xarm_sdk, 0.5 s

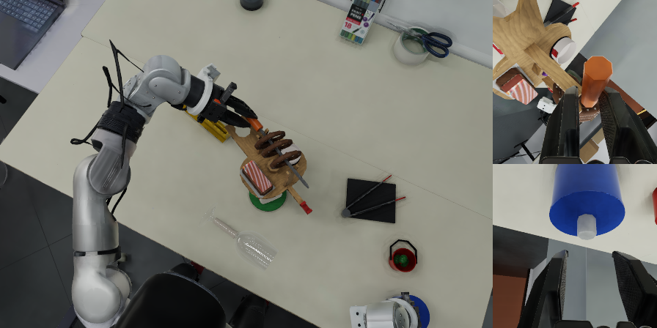R 224 -357 110, 29 -50 -82, 87 49 0, 35. L 385 75 287, 21 -80 -56, 64 -32 70, 14. Camera 106 -58 940, 29 14 -95, 45 -89 0
right.set_servo_cartesian([224.3, -357.2, 110.5, 179.8, 35.2, 119.5])
right.set_gripper_position(367)
left.set_servo_cartesian([384.8, 75.2, 287.2, 128.7, 26.6, 34.6])
left.set_gripper_position(142)

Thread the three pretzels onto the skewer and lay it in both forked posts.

right.set_servo_cartesian([224.2, -357.3, 110.3, 179.8, 35.2, 119.4])
right.set_gripper_position(376)
left.set_servo_cartesian([384.0, 75.7, 279.5, 128.7, 26.1, 34.7])
left.set_gripper_position(0)
